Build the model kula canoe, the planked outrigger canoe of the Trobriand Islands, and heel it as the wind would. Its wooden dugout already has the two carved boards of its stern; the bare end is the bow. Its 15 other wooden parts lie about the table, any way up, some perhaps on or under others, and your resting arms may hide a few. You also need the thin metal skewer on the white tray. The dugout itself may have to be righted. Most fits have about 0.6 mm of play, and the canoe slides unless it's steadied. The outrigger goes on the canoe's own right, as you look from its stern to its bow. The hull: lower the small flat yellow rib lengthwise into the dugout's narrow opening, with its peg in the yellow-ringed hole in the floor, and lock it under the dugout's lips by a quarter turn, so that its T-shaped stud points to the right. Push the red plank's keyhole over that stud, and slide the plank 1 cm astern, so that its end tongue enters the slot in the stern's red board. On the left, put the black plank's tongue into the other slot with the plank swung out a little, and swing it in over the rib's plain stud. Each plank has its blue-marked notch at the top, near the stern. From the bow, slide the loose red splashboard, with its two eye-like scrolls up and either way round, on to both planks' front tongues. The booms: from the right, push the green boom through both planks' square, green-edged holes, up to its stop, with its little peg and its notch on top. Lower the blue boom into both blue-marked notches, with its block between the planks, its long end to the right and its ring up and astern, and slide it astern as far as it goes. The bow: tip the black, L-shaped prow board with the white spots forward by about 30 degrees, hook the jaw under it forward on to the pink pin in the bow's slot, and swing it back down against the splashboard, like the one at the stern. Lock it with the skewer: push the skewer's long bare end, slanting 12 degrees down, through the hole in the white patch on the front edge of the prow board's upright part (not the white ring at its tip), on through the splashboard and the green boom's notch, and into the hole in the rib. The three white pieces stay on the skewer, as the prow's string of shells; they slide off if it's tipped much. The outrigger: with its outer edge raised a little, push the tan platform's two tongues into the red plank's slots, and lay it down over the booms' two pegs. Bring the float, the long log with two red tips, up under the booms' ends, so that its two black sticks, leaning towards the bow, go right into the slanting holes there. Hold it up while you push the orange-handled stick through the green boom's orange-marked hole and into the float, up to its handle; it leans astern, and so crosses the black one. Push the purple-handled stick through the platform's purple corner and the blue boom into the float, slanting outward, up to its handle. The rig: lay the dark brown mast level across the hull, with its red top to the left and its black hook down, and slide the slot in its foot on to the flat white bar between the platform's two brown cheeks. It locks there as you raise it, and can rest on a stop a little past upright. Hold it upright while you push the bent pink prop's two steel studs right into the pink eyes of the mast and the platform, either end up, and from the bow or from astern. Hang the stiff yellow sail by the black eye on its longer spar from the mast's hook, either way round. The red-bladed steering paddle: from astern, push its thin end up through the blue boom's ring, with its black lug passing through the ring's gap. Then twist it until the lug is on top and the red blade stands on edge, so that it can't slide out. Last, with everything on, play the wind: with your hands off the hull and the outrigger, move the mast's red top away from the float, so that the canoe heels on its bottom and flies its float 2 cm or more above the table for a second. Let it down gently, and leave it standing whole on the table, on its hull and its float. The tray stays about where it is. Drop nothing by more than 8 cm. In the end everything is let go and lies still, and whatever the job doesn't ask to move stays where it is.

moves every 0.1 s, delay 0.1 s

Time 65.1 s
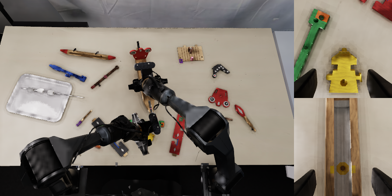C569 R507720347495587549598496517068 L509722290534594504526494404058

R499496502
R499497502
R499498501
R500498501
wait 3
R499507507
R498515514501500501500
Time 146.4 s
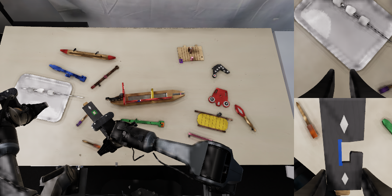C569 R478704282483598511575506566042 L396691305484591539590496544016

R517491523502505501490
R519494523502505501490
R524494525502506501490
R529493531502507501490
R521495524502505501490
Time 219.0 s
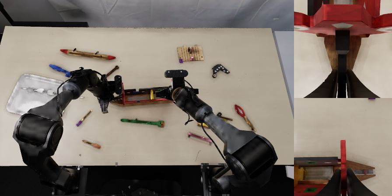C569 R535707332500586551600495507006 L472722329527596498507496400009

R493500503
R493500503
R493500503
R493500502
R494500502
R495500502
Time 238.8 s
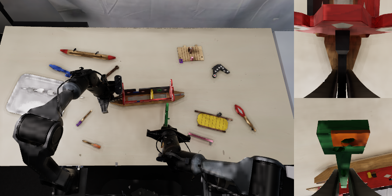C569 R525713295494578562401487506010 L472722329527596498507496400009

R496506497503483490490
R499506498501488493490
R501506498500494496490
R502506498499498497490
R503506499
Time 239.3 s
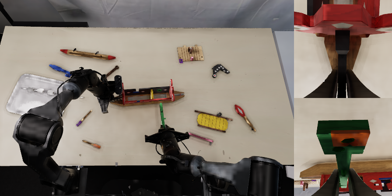C569 R523713295489577563401495489010 L472722329527596498507496400009

R503505499
R503505499
R503504499
R502503499
R502502500
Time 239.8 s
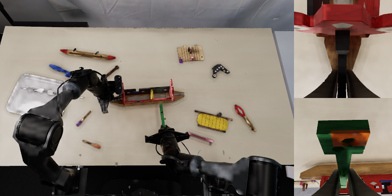C569 R524714294490577563401497488010 L472722329527596498507496400009

hold
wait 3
R501501503
R501502506
R500501505
R499501506
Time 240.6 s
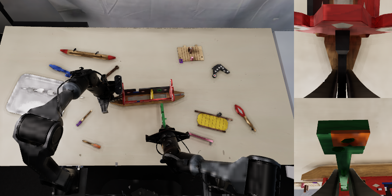C569 R524715295491578562401497489010 L472722329527596498507496400009

R499501508
R498500507
R498499505
R498498502
R497498502
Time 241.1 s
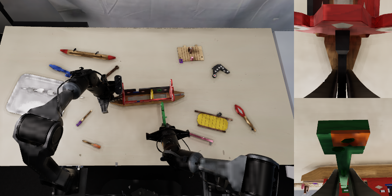C569 R525716297491578562401497490010 L472722329527596498507496400009

R497498502
R498498502
R498498501
R498498501
R498499501
R498499500
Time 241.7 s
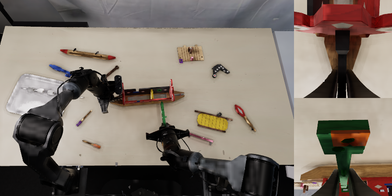C569 R524716297491578562401498489010 L472722329527596498507496400009

R498499500
R498499500
R497499500501500501490
R498499500
hold
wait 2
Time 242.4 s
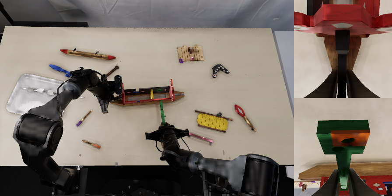C569 R524715298490577563401497488010 L472722329527596498507496400009

R500500501
R501500502
R501500504
R501500506
R500500507
R500500507
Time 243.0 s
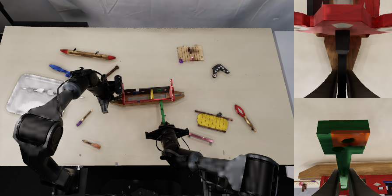C569 R524715299490577563401497489010 L472722329527596498507496400009

R500500507
R500501507
R500501507
R500500507
R500500508
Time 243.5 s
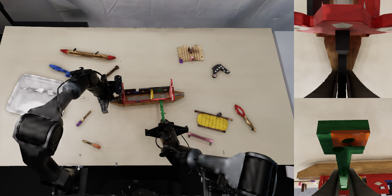C569 R524715301490577563401496489010 L472722329527596498507496400009

R500500509
R500500506
R500500507
R500500508
R500500508
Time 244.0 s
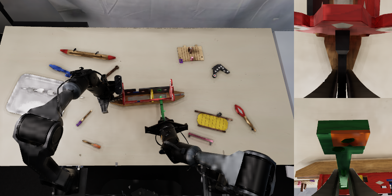C569 R523715304490577563401496489010 L472722329527596498507496400009

R499500509
R499500509
R500500509
R500500509
R500500509
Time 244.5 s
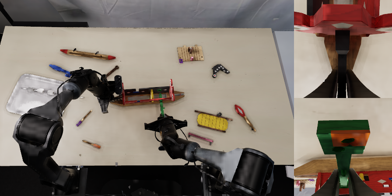C569 R523715307490577563401496489010 L472722329527596498507496400009

R500500508
R500500508
R500500507
R500500507
R500500507
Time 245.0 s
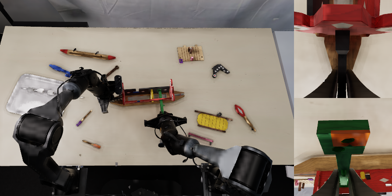C569 R523715310490577563401496489010 L472722329527596498507496400009

R500500507
R499500507
R500500507
R500500508
R500500508
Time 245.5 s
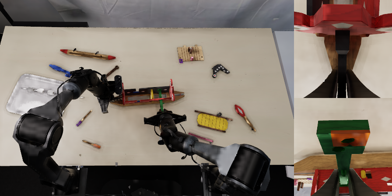C569 R522715312490577563401496489010 L472722329527596498507496400009

R500500508
R500500508
R500500508
R500500506
R500500504
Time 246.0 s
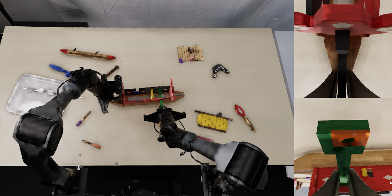C569 R522715315490577563401496489010 L472722329527596498507496400009

R500500502
hold
hold
R501500501500499500514 L500500500500500500514
R501500501500500500511 L500500500500500500513
R500500501500500500508 L500500500500500500509
